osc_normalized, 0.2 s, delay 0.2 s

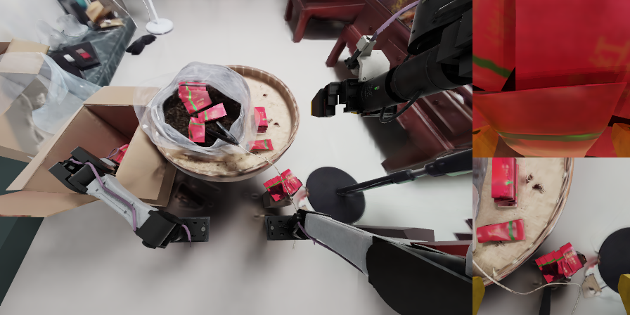R 279 -248 728, 45 2 -89, 3 -100 -1, 94. L 245 547 158, -1 -15 -99, 98 19 -4, 80. Camera 33 12 990, 41 -2 -91, -2 -100 1

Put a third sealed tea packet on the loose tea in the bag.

[0.000, 0.000, 0.000, 0.000, 0.000, 0.000, -1.00, 0.002, 0.001, -0.002, 0.000, 0.000, 0.000, -0.68]
